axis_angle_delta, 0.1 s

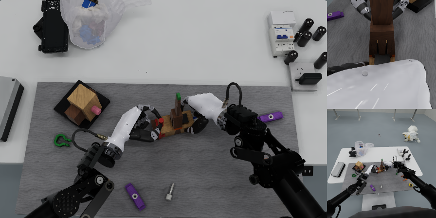R 466 -48 67, -20 74 -65, 97 25 -1, 50, tips -57 106 187, -62 177 204, -63 120 151, -83 124 141, -103 129 132. L 449 18 112, 19 -97 -18, 98 19 1, 12, tips 37 119 187, 39 170 197, 43 127 147, 64 131 139, 85 135 132. Camera 150 3 977, 36 1 -93, 2 -100 0

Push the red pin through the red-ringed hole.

right position: 0.0 0.0 0.0; rotation: 0.28 0.00 -0.96 0.1; gripper: 0.0; thumb: 0.0 0.0 0.0; index: 0.0 0.0 0.0; middle: 0.0 0.0 0.0
left position: 0.0 0.0 -1.4; rotation: 0.54 0.30 -0.78 0.4; gripper: 0.0; thumb: 0.0 0.0 0.0; middle: 0.0 0.0 0.0
